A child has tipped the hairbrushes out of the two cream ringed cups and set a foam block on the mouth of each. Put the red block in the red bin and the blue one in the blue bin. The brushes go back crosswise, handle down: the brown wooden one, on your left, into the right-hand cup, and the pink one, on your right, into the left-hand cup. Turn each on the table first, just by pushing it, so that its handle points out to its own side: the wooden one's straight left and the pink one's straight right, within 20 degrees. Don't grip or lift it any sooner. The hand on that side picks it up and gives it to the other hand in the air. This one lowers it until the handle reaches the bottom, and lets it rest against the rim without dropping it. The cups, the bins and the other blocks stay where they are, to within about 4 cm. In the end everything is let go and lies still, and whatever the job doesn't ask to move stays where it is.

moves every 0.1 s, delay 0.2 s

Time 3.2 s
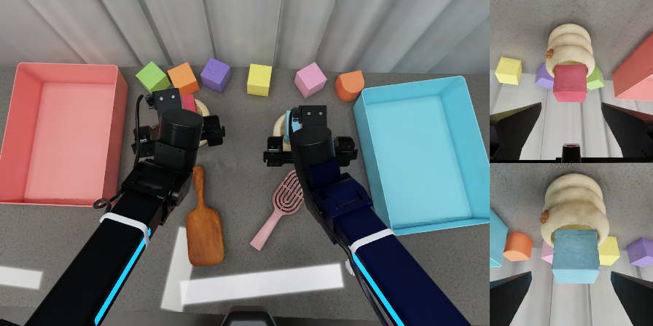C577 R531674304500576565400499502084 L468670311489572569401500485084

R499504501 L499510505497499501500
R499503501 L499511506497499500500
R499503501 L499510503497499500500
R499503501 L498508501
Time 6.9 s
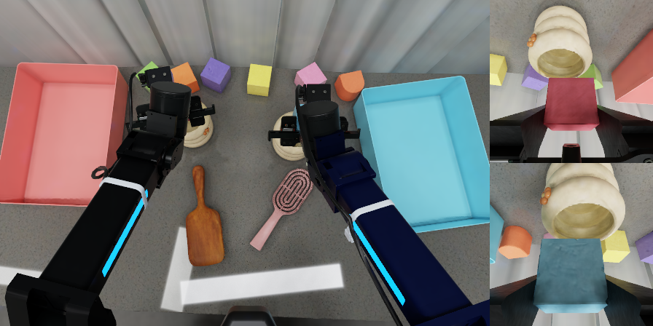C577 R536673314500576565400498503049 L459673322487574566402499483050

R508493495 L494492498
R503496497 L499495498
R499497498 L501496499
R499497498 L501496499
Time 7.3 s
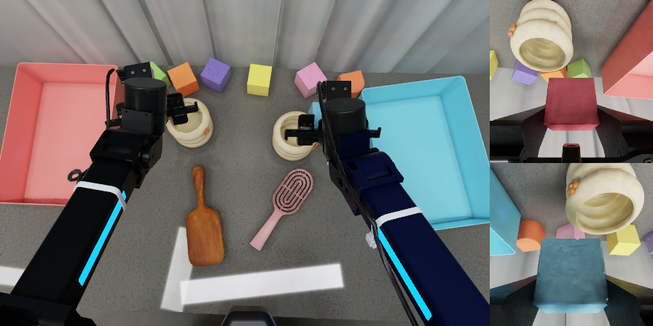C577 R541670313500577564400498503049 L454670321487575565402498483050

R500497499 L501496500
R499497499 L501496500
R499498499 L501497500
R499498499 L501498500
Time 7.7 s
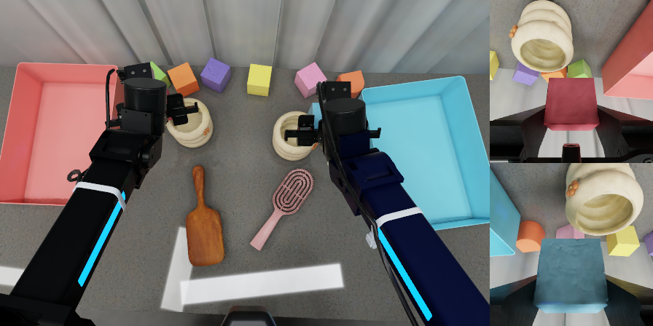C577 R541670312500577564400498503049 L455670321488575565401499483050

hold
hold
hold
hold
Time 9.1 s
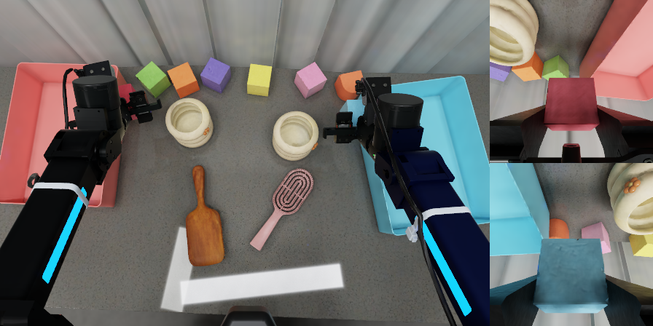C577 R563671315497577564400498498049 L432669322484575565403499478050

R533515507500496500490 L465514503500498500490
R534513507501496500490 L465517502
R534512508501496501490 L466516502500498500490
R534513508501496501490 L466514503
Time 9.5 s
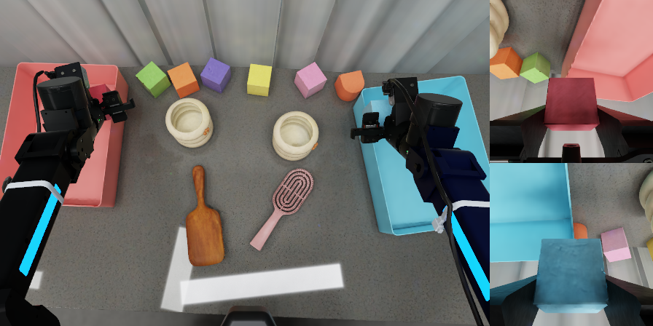C577 R574675316495578563400498495049 L420673322483575564403499475050

R533514507501495500490 L465513504500498500490
R533515506501495500490 L465514504
R533515506500495501490 L466516503500498500490
R533515506500496501490 L466516502
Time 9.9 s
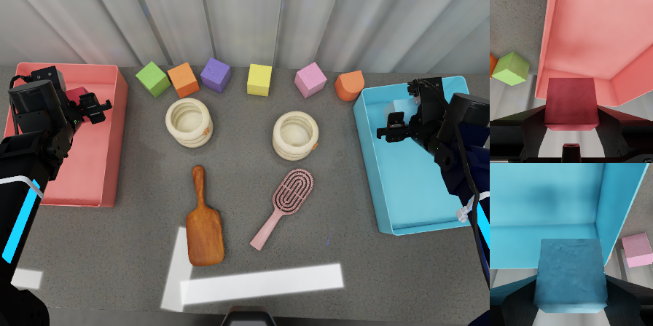C577 R588680318492577563400498491049 L406677323481575564404499472050

R527519504500496501490 L466515503500498500490
R521524503500497501490 L466515503
R512531502 L472520502
R506534503 L477525501499499500490
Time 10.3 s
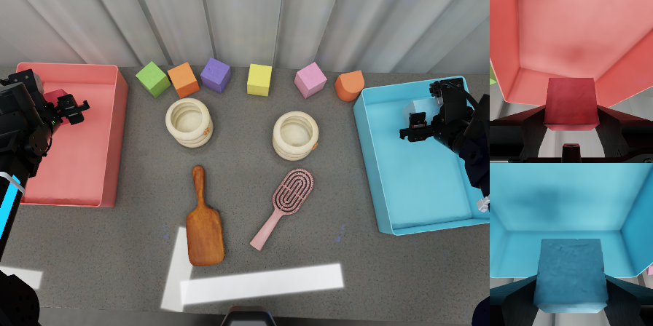C577 R599686320490577563401497487049 L392681324478574563405499469050

R501536503 L488532501
R500538501 L495536501
R500533501 L499539501
R501527501 L500540501
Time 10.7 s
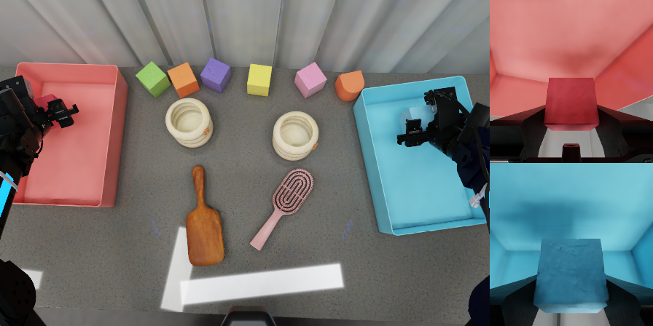C577 R600699320489577563401497487049 L386691324477575562405498468050

R500517501 L500533501
R500512500 L500527500
R500508500500499501530 L500518501
R500506500500499501530 L500513500
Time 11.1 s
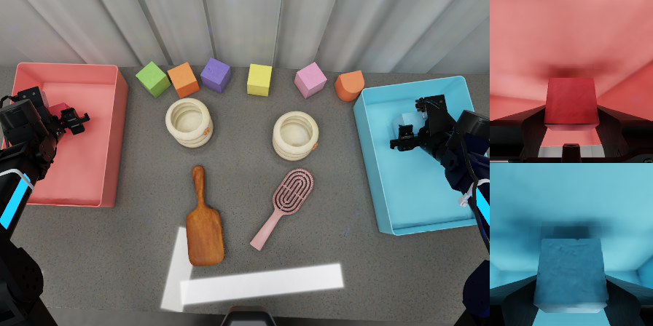C577 R600705320489577563401497487049 L386703324478575562405498468050

R500504500500499501523 L501509500501500500529
R500503500500500501506 L501505500501500500529
R500490500 L501505499500500499522
R500476500 L501505499
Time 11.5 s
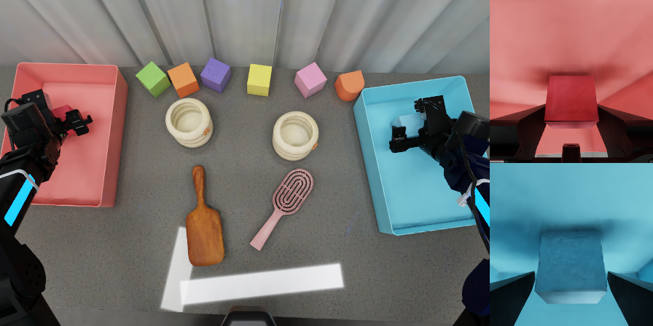C577 R600705320489577563401498486078 L386705324477574563405498468074

R500456500 L501491499
R501441502 L500478499
R500447501 L500457500
R498458499 L500444501
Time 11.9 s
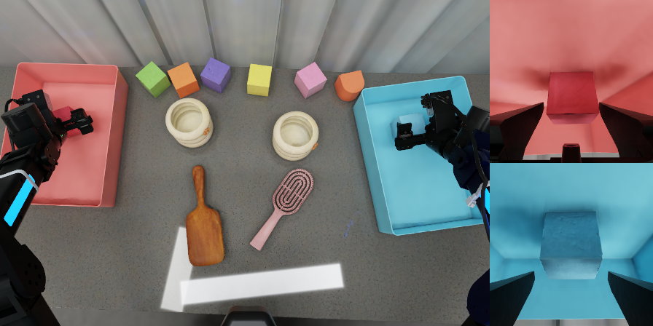C577 R601692321489577563401498486078 L387702323478575562405499468078

R497481498 L500457500
R497494498 L500478498
L501494496
L501496496
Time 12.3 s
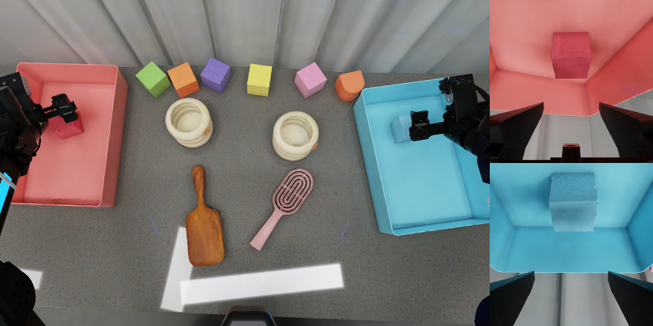C577 R601682321489577563401497486078 L386685324478574563405499468078

L500491499
L500489501
L500490500
L500492500
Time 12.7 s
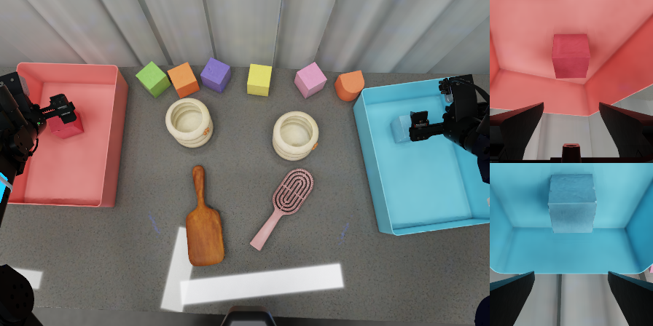C577 R601682321489577563401497486078 L386683324478575563405499468078

L500495500
L500498500
hold
hold
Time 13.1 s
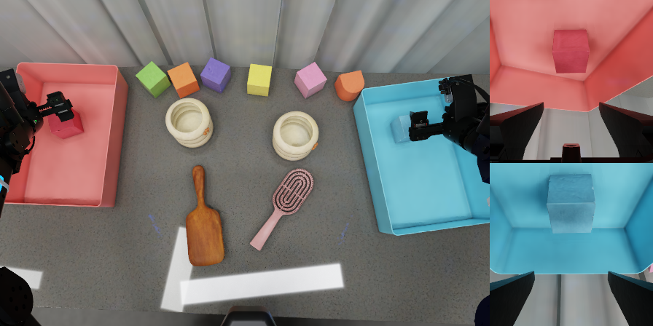C577 R600682321489577563401497486078 L386681324478575563405499468078

R496499498499500500500 L503497496501501499500
R492499495 L507497493502502498500
R483500489497500499500 L514493488505504496500
R478501486495500498500 L519490483507505494500
R474500484494500497500 L523488480509505492500
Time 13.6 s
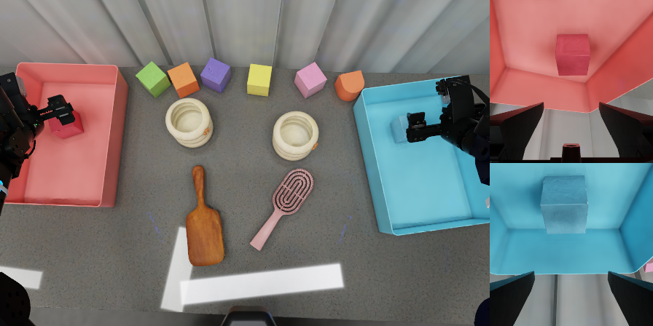C577 R597682318488578561401496486078 L389681320481575564405502470078

R472500481494501498500 L524486480510505491500
R472501479493501498500 L525486479510506491500
R472501480493501498500 L525486479510506491500
R472501480493501498500 L525486479510506491500
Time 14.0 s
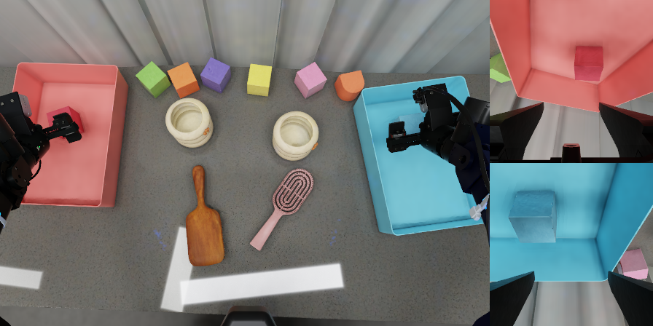C577 R584681311489583554401497485078 L400676310496569573404517479078

R472502480493502498500 L525486478510506491500
R473503480493502498500 L526486478510506491500
R473504480493502497500 L526486478510506491500
R473507480493501497500 L526486478510506491490
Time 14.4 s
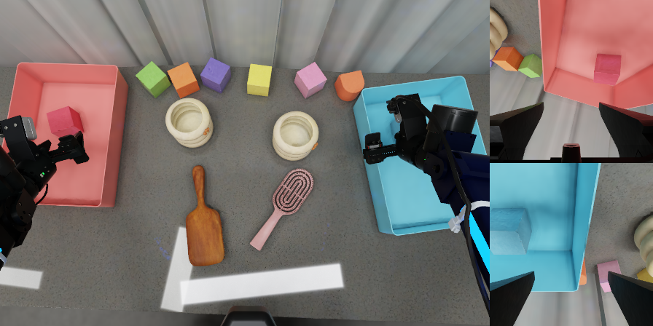C577 R573682305490587548401497485078 L408672301507561579405528487078

R473508480493501498500 L525485478510506491490
R474510479493502498500 L525485477510506491494
R474509480494502498500 L526485477510506492500
R474509480494501497500 L526486477510506492500
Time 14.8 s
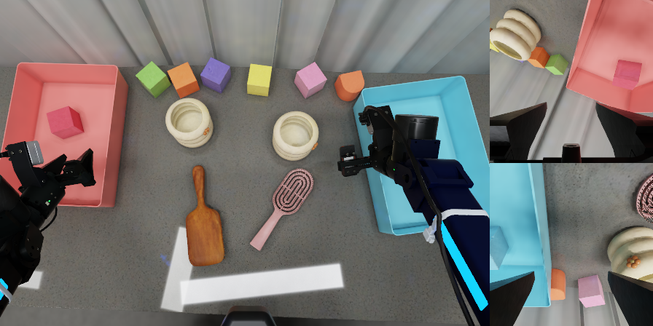C577 R562684297491591540401497485078 L418668291520551584408540497069

R474509481494501497500 L526485477510506491500
R474510480493502497500 L526485477510506491500
R474510480493502498500 L526485476510506491500
R474510479493502498500 L526485476510507491500
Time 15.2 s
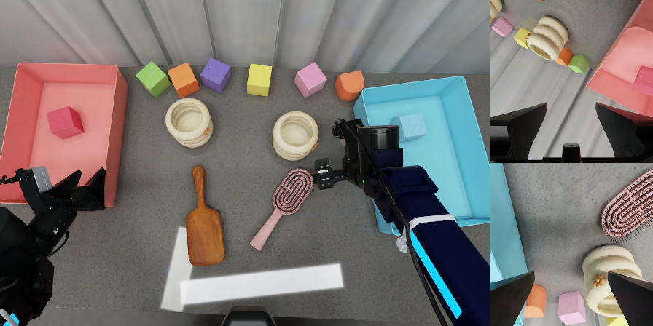C577 R550687290492594533401498485078 L428663282531539587414550508069

R474512479493501497500 L526484476510507491500
R474513479492501497460 L525485477509506492500
R474514479492501497460 L524486478509506492500
R475513479493502497460 L518488484507504494500
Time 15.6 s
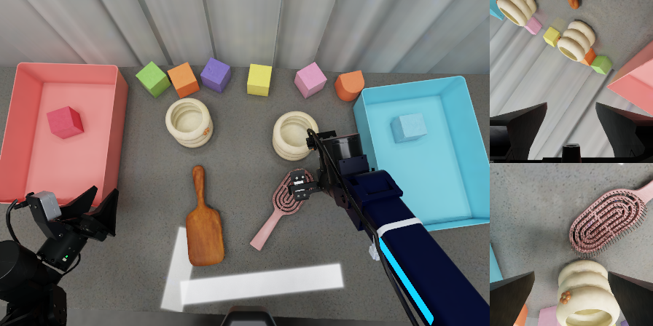C577 R538690283493596526401497484066 L437659272541526588421558520069

R474511481494502497460 L513490488506503496500
R474511481493502497466 L507493494504502498500
R475511481493501497482 L504496498
R475511481493501496500 L502498500
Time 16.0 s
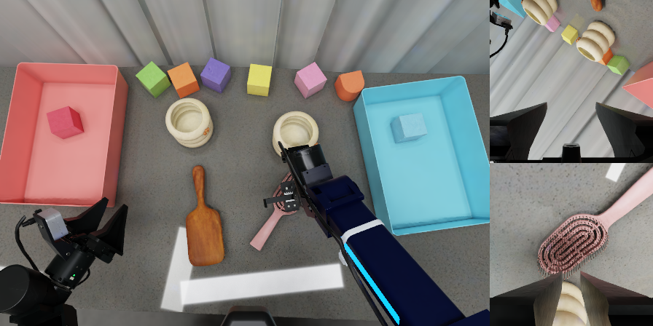C577 R527694275495598517401497485001 L442656267546517587425561527069

R475511481493501496500
R476511481493501496500
R480510483494502497500
R486508487495502497500
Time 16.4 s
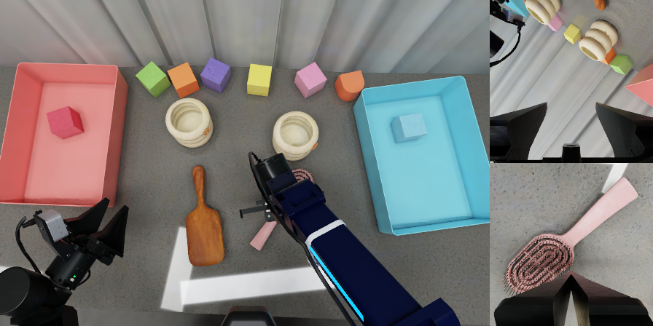C577 R516697268497600509401498485000 L442656267546517587426561528069

R489506489496501498500
R491506491497501498500
R492506491497500498500
R494505493498500497500
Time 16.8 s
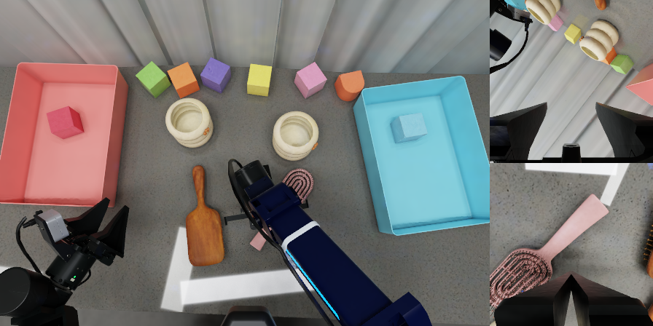C577 R509699264498600504401499486000 L442655267546516587426561528069

R496504494498500497500
R498504496
R499504496498501498500
R498504496
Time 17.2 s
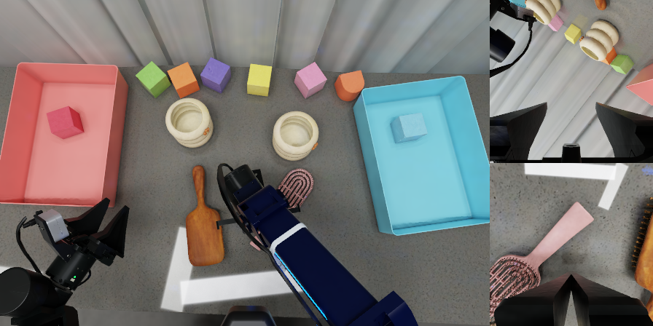C577 R506700262499600502401499486000 L442655267546516587426561528069

R497504495
R498504496498500498500
R501504498
R504503499
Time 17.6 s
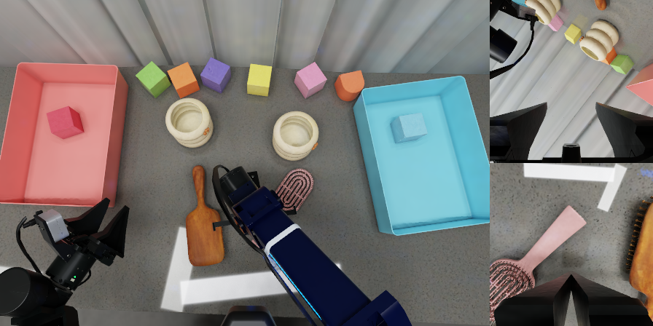C577 R504701261499600501401499486000 L442655267546516587426561528069

R504502499
R504503499
R504503499
R504502500
R504501500
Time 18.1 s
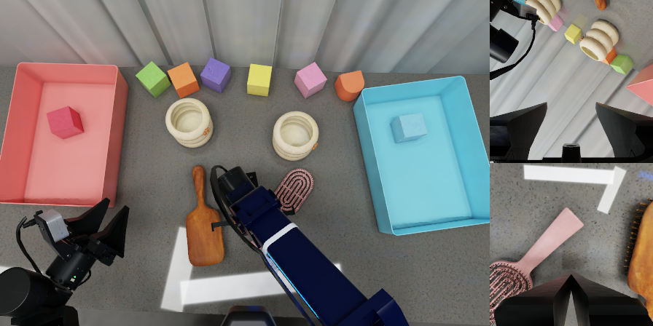C577 R505701260499600500401499486000 L442655267546516587426561528069

R503501500
hold
hold
hold
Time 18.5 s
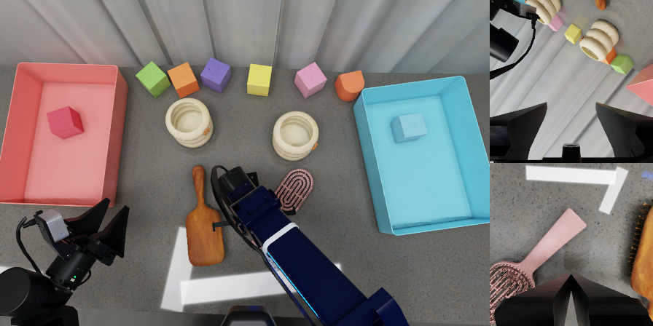C577 R505701261500600500401500486000 L442655267546516587426561528069

R500506500
R500510500
R501520500
R501527500
R506525496501497500500
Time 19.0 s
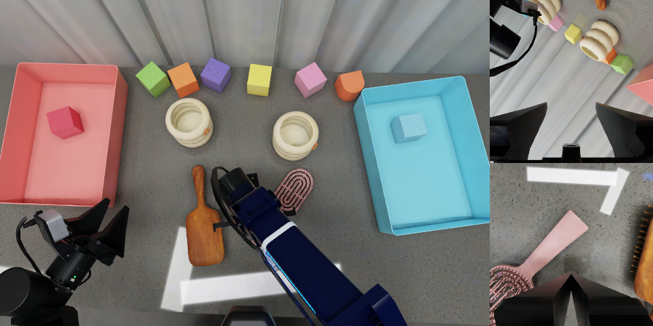C577 R506705260501600499401501487000 L442655267546516587426561528069

R511519492501495500500
R519509488502489501500
R524501486502485502500
R527496489503481502500
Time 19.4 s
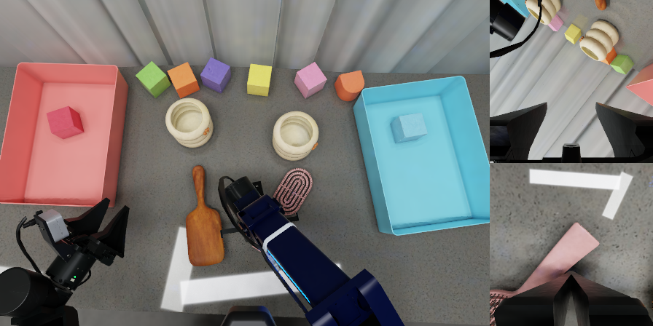C577 R511714255502600498402502481000 L442655267546516587426561528069

R528496492502479502500
R530497496502477502500
R531496499502477502500
R532496503502477502500
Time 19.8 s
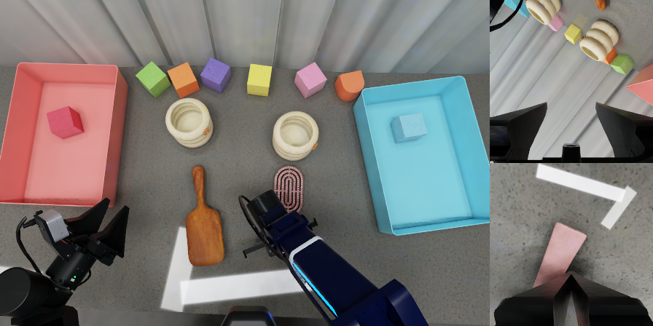C577 R523714250501600498409500459000 L442655267546516587426561528069

R532497507502477502500
R531497512502476501500
R530497515501476501500
R527497520501476502500
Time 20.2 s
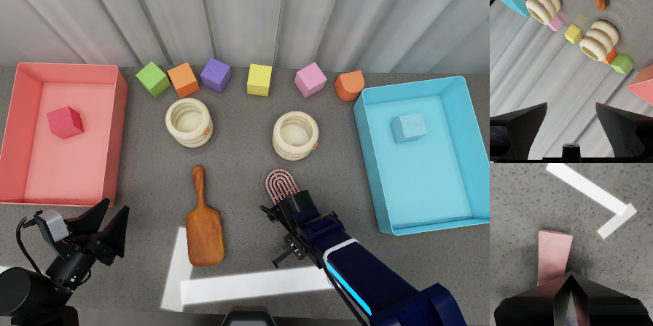C577 R536714252501600498422499437000 L442655267546516587426561528069

R526497523501476502500
R521498526501476502500
R519499526499475501500
R515498528499476502500
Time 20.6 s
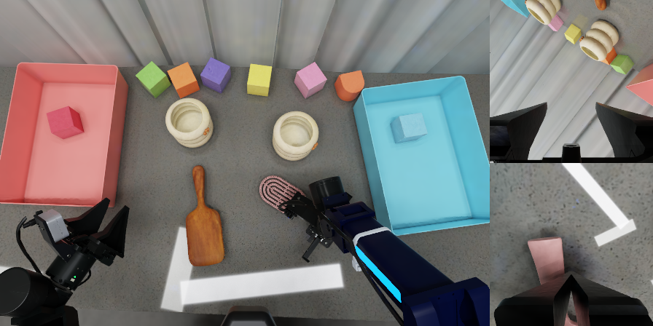C577 R546713261500600500442500419000 L442655267546516587426561528069

R512498528499477502500
R506499521499482502500
R501500514499486502500
R498495504499492502500
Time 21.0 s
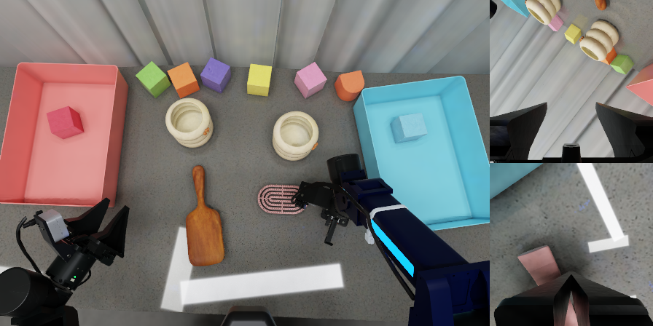C577 R552713272500600500466500406000 L442655267546516587426561528069

R497489500499496502500
R495478499500496502540
R493468501501495502540
R488464505501490502540
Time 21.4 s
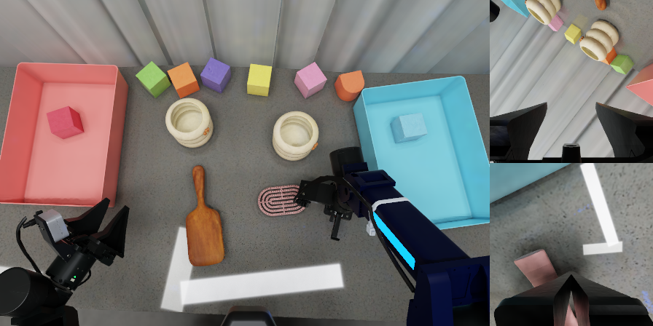C577 R552711272501600498471498404010 L442655267546516587426561528069

R485465507500486502521
R484476507499486502508
R486487505499489502500
R488495504499491502500
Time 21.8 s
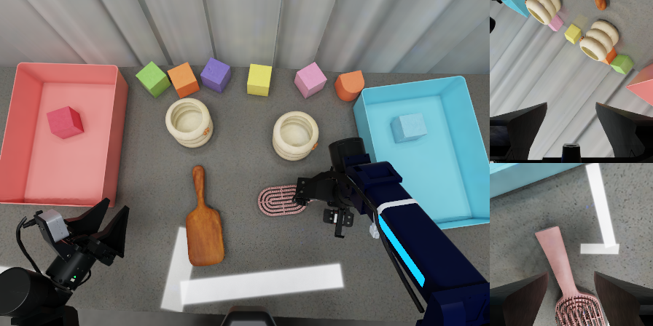C577 R548699275500600499483499401049 L442655267546516587426561528069

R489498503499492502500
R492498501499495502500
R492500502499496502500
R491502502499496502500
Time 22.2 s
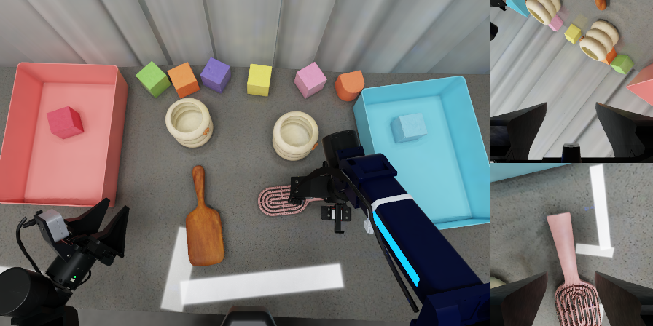C577 R546698277500600499491499400050 L442655267546516587426561528069

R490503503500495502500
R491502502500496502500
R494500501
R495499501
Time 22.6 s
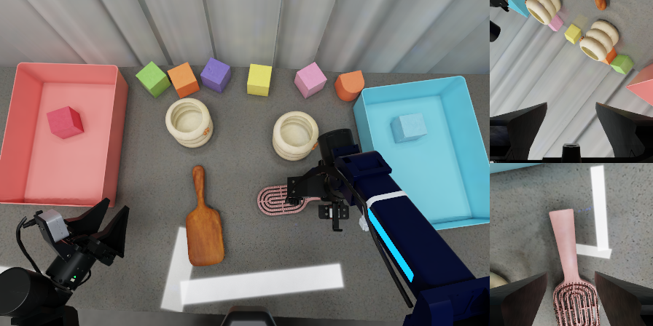C577 R544699277500600498495498400050 L442655267546516587426561528069

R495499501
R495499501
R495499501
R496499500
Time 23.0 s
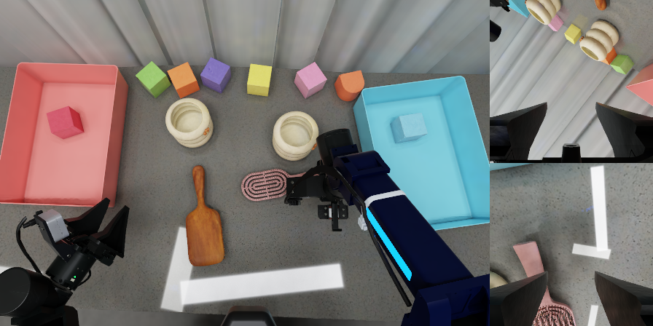C577 R544699278500600498496498400050 L442655267546516587426561528069

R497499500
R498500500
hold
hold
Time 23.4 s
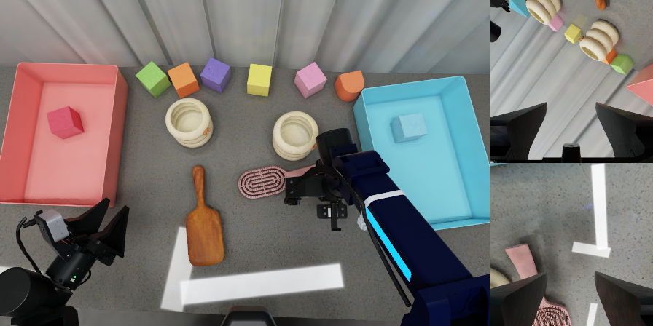C577 R543699278499600498496498400050 L442655267546516587426561528069

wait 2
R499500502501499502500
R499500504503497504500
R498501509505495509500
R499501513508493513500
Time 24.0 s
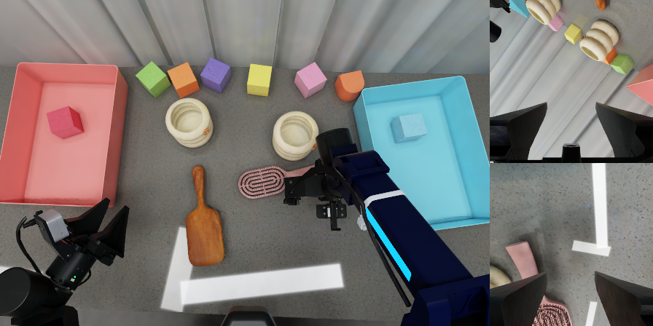C577 R542700278496600499498499400050 L442655267546516587426561528069

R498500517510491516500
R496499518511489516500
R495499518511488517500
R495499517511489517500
